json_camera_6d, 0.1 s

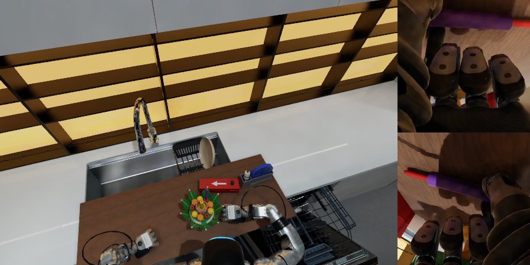R 138 400 981, -11 56 82, 99 3 11, 16, tips 14 -91 142, 11 -118 140, 12 -90 92, 28 -90 92, 44 -95 87. L -208 496 910, -2 56 83, 87 -40 30, 14, tips -6 98 133, -8 124 132, 0 97 84, 14 99 85, 28 102 82. Camera 1038, -1 -63 -78
{"right": {"position": [0.138, 0.400, 0.981], "rotation": [-0.039, -0.825, 0.564, 0.993, 0.032, 0.115], "gripper": 0.016, "thumb": [0.014, -0.091, 0.142], "index": [0.011, -0.118, 0.140], "middle": [0.012, -0.090, 0.092], "ring": [0.028, -0.090, 0.092], "little": [0.044, -0.095, 0.087]}, "left": {"position": [-0.208, 0.496, 0.910], "rotation": [-0.501, -0.721, 0.478, 0.865, -0.404, 0.296], "gripper": 0.014, "thumb": [-0.006, 0.098, 0.133], "index": [-0.008, 0.124, 0.132], "middle": [0.000, 0.097, 0.084], "ring": [0.014, 0.099, 0.085], "little": [0.028, 0.102, 0.082]}}

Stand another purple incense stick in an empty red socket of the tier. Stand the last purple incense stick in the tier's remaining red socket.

{"right": {"position": [0.138, 0.403, 0.984], "rotation": [-0.038, -0.825, 0.563, 0.993, 0.032, 0.114], "gripper": 0.000, "thumb": [0.015, -0.094, 0.140], "index": [0.011, -0.114, 0.138], "middle": [0.012, -0.090, 0.092], "ring": [0.028, -0.090, 0.092], "little": [0.044, -0.095, 0.087]}, "left": {"position": [-0.209, 0.499, 0.913], "rotation": [-0.499, -0.721, 0.480, 0.866, -0.396, 0.306], "gripper": 0.000, "thumb": [-0.005, 0.101, 0.132], "index": [-0.007, 0.123, 0.131], "middle": [0.000, 0.097, 0.084], "ring": [0.014, 0.099, 0.085], "little": [0.028, 0.102, 0.082]}}
